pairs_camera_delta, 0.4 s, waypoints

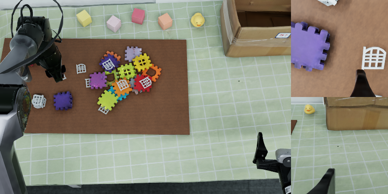R 333 102 805, 6 -73 68, 100 2 -6, 100. L -268 -82 999, 0 36 93, -39 -86 33, 40. Camera 971, 0 -34 -94

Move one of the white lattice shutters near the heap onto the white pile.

R: position x=+0 y=+0 z=+0 | L: position x=+2 y=+17 z=+38 rotation rx=+0.1 ry=+0.0 rz=+0.0 grip=-1
